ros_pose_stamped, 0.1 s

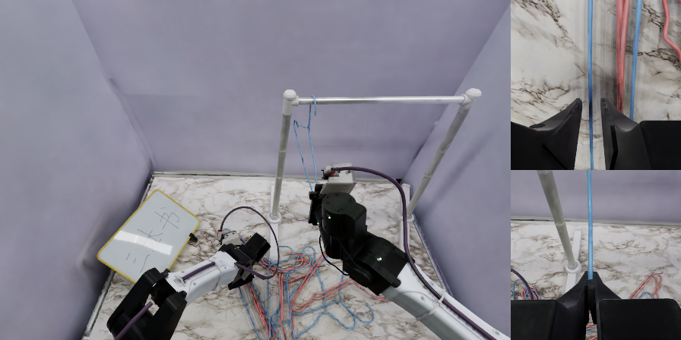R 372 -88 369, 98 4 -20, 4 -100 1, 3. L 288 124 34, 39 18 -90, 41 -91 -1, 23. Camera -47 62 896, 69 1 -72, 3 -100 1
right_pose: {position: {x: 0.3718, y: -0.0878, z: 0.3690}, orientation: {x: -0.775, y: -0.019, z: -0.632, w: 0.009}}
right_gripper: {position: 0.0030}
left_pose: {position: {x: 0.2879, y: 0.1240, z: 0.0342}, orientation: {x: -0.954, y: -0.204, z: -0.214, w: 0.050}}
left_gripper: {position: 0.0235}

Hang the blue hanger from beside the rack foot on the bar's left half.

right_pose: {position: {x: 0.3719, y: -0.0875, z: 0.3709}, orientation: {x: -0.774, y: -0.017, z: -0.633, w: 0.011}}
right_gripper: {position: 0.0000}
left_pose: {position: {x: 0.2879, y: 0.1240, z: 0.0342}, orientation: {x: -0.954, y: -0.204, z: -0.214, w: 0.051}}
left_gripper: {position: 0.0227}
